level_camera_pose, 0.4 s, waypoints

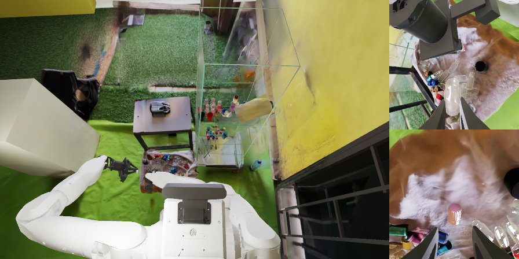R -240 1477 312, 13 98 17, -80 0 60, 36. L -383 1357 335, 75 66 -4, -57 62 -54, 15. Camera 1524, -1 91 41, 100 1 0
R440869328513598517420500560036 L404839334575566496443562446015

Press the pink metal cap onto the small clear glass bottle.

R440871327513598516421500561037 L404839334575566496443562446000
